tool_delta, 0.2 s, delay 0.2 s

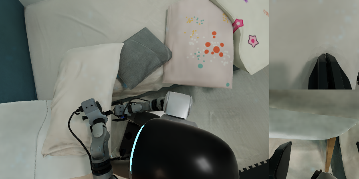R -129 763 100, -92 37 -12, -16 -8 98, 78. L -176 598 122, -28 49 82, 94 -5 35, 0. Camera 1261, 0 95 30, 100 0 0

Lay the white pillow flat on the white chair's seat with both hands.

R476536488495489503499 L512513522502504501500
